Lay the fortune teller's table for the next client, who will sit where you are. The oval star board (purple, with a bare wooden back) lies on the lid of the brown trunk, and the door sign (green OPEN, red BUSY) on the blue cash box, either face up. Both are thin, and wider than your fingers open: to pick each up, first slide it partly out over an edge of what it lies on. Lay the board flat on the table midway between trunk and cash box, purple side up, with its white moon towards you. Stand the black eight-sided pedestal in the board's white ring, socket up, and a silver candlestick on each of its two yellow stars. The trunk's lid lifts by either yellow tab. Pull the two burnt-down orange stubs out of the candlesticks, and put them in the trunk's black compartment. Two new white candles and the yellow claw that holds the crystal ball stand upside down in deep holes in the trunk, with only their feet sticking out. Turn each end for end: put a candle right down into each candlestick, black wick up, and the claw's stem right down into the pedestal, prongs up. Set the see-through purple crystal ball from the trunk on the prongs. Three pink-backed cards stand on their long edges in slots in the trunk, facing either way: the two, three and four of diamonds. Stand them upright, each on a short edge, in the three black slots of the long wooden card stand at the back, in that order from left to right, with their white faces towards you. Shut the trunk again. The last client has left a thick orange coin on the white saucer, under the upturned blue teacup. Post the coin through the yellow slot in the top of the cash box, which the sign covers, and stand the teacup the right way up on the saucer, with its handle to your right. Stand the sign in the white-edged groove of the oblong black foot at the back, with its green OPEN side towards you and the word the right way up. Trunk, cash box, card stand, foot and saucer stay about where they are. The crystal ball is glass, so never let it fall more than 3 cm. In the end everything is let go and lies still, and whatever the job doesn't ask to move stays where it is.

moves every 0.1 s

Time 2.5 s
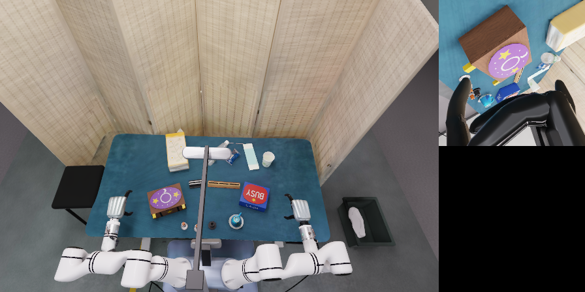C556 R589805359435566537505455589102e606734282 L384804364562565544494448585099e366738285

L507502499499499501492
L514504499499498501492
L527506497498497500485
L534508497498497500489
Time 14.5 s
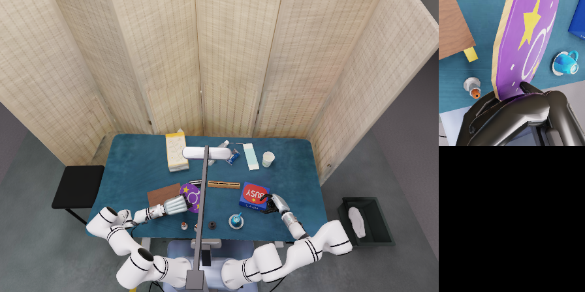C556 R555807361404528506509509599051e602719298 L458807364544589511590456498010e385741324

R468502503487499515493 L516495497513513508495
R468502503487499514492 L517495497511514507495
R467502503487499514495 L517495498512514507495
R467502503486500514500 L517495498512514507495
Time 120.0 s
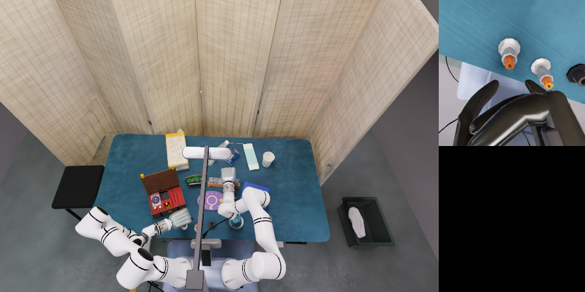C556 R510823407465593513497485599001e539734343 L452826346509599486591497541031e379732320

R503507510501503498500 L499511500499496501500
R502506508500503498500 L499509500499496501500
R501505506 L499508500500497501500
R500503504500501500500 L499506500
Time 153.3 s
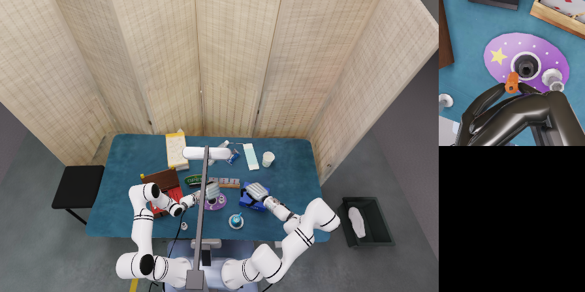C556 R534801366434571473455492589042e591706313 L484822387486599505594511533013e426721343

L474496504500501500492
L470495503
L459496506501501501492
L474497504
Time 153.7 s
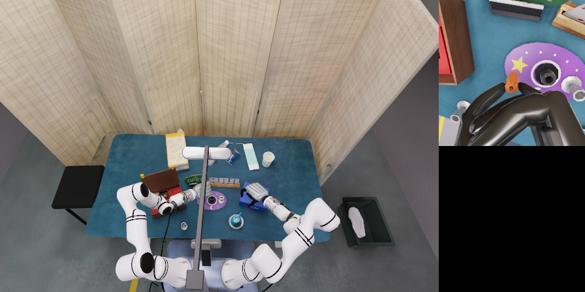C556 R534801366434571473455492589042e591706313 L472821388486599506595511531013e416720342

L474498504
L469497504500501500492
L459498507
L472498506
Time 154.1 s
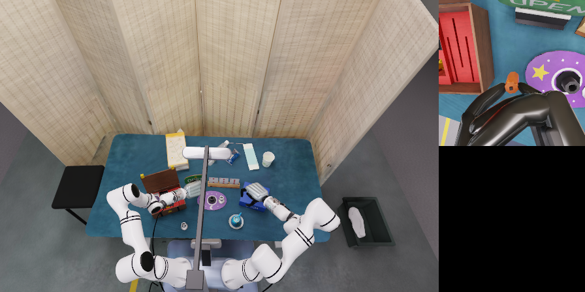C556 R534801366434571473455492589042e591706313 L461820389486599505595512530013e408718339

L474498505501501500492
L470498504
L459500507502501501492
L473500505
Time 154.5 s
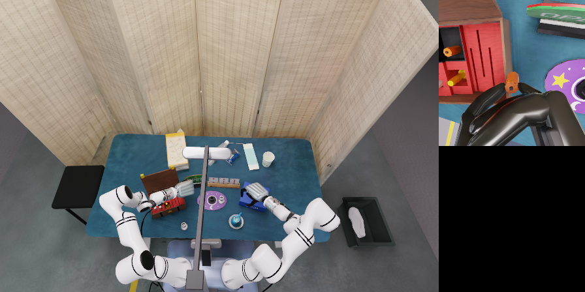C556 R534801366434571473455492589042e591706313 L449821390486599505595511528013e402719337

L474500505501501501492
L469501504501502500492
L459502506
L473501504
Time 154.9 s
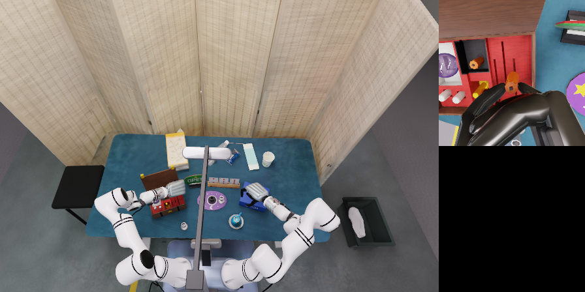C556 R534801366434571473455492589042e591706313 L437821391486599506596512527013e398720335

L475502504501501500492
L470504504
L461507504500502501492
L468510503
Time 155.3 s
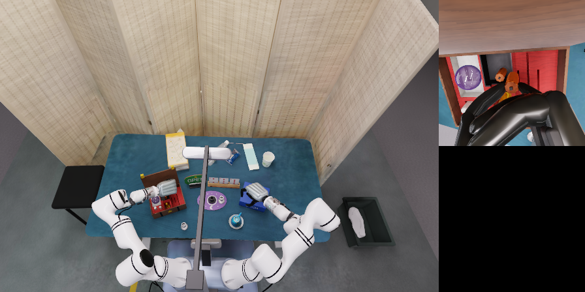C556 R534801366434571473455492589042e591706313 L425823392487599506596511525013e395725333

L473514503
L485511501
L494513500
L500515500
